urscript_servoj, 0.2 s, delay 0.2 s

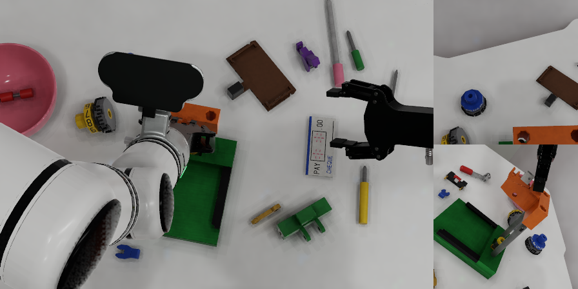R joints 69 79 -65 63 -90 -80 -22, 393 -173 175, 35 77 -53, 80 4 60, 62. L joints -134 -92 36 -102 -29 16 12, 393 26 194, 48 -14 -87, -27 -96 1, 18. Camera 102 9 1035, 30 -3 -95, -9 -100 0
servoj([1.2100, 1.3788, -1.1414, 1.0973, -1.5648, -1.3965, -0.3882]) # right
rq_move(0) # right
servoj([-2.3324, -1.6079, 0.6265, -1.7869, -0.5093, 0.2709, 0.2012]) # left
rq_move(181) # left

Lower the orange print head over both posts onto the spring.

servoj([-2.3064, -1.6244, 0.6197, -1.7764, -0.4986, 0.2910, 0.1993]) # left
rq_move(255) # left
